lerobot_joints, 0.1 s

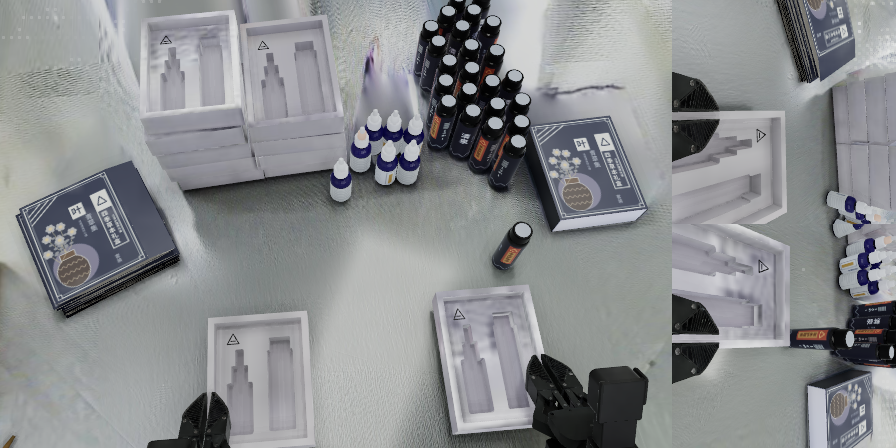R joints 48 -42 3 -142 -47 26 -39, 299 -251 65, 74 0 -67, 0 -100 0, 8. L joints 46 33 -16 -141 27 24 37, 286 183 64, 81 0 -59, -1 -100 0, 9. Camera 159 33 842, 43 -3 -90, -8 -100 0
{"right_j1.pos": 47.9, "right_j2.pos": -42.3, "right_j3.pos": 3.4, "right_j4.pos": -142.5, "right_j5.pos": -47.3, "right_j6.pos": 25.6, "right_j7.pos": -39.2, "right_grip.pos": 8, "left_j1.pos": 45.6, "left_j2.pos": 32.8, "left_j3.pos": -16.4, "left_j4.pos": -140.9, "left_j5.pos": 27.3, "left_j6.pos": 23.9, "left_j7.pos": 37.4, "left_grip.pos": 8}

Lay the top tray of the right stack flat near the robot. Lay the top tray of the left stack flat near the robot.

{"right_j1.pos": 46.1, "right_j2.pos": -41.2, "right_j3.pos": 6.4, "right_j4.pos": -138.4, "right_j5.pos": -44.7, "right_j6.pos": 23.5, "right_j7.pos": -37.4, "right_grip.pos": 2, "left_j1.pos": 45.4, "left_j2.pos": 32.2, "left_j3.pos": -17.6, "left_j4.pos": -137.6, "left_j5.pos": 26.1, "left_j6.pos": 21.4, "left_j7.pos": 36.3, "left_grip.pos": 2}
